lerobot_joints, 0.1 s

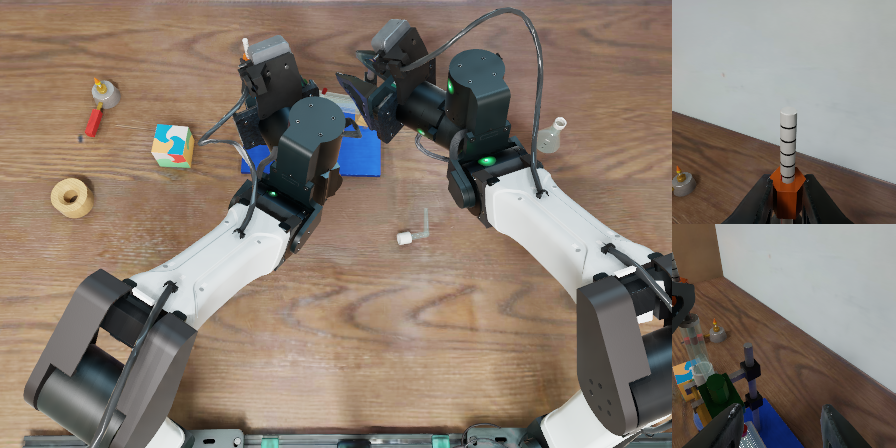R joints 20 102 63 25 -30 -7, 461 3 250, 63 75 -21, 77 -64 0, 38. L joints -33 100 59 31 -58 -9, 457 129 265, 89 44 -9, 44 -90 0, 15. Camera 31 33 906, 32 -1 -95, -1 -100 1
{"right_j1.pos": 20.1, "right_j2.pos": 102.5, "right_j3.pos": 63.3, "right_j4.pos": 25.4, "right_j5.pos": -30.1, "right_j6.pos": -7.0, "right_grip.pos": 41, "left_j1.pos": -33.3, "left_j2.pos": 99.9, "left_j3.pos": 58.6, "left_j4.pos": 30.8, "left_j5.pos": -57.9, "left_j6.pos": -9.0, "left_grip.pos": 17}

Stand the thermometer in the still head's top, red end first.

{"right_j1.pos": 20.1, "right_j2.pos": 102.5, "right_j3.pos": 63.3, "right_j4.pos": 25.4, "right_j5.pos": -30.1, "right_j6.pos": -7.0, "right_grip.pos": 41, "left_j1.pos": -33.2, "left_j2.pos": 100.2, "left_j3.pos": 57.3, "left_j4.pos": 30.4, "left_j5.pos": -56.8, "left_j6.pos": -9.4, "left_grip.pos": 14}
